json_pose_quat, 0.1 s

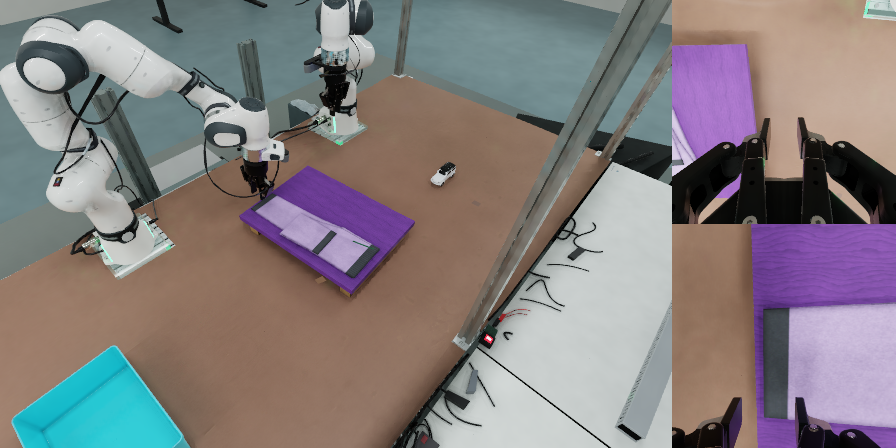R 204 -121 142, -13 -1 -99, 99 7 -13, 42. L 220 243 313, 1 0 -100, -7 100 0, 30. Camera 1064 -630 1018, -47 49 -73, 72 69 0
{"right": {"position": [0.204, -0.121, 0.142], "rotation": [0.043, -0.681, -0.729, 0.049], "gripper": 0.042}, "left": {"position": [0.220, 0.243, 0.313], "rotation": [0.003, -0.037, 0.999, 0.001], "gripper": 0.030}}

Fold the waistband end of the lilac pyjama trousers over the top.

{"right": {"position": [0.199, -0.113, 0.148], "rotation": [0.044, -0.681, -0.730, 0.044]}, "left": {"rotation": [0.002, -0.037, 0.999, 0.001]}}
